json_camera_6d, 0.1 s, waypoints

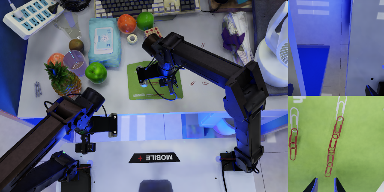R 79 -62 896, 2 32 95, -21 -92 32, 20. L -183 116 801, -1 31 95, 3 95 -31, 87. Camera 871, -1 -32 -95
{"right": {"position": [0.079, -0.062, 0.896], "rotation": [-0.978, 0.204, -0.050, -0.210, -0.925, 0.318], "gripper": 0.020}, "left": {"position": [-0.183, 0.116, 0.801], "rotation": [1.000, -0.025, 0.014, 0.028, 0.949, -0.314], "gripper": 0.087}}

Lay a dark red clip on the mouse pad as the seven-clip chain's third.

{"right": {"position": [0.099, -0.063, 0.895], "rotation": [-0.952, 0.296, -0.083, -0.306, -0.898, 0.317], "gripper": 0.020}, "left": {"position": [-0.182, 0.115, 0.802], "rotation": [0.999, -0.030, 0.015, 0.033, 0.946, -0.322], "gripper": 0.087}}
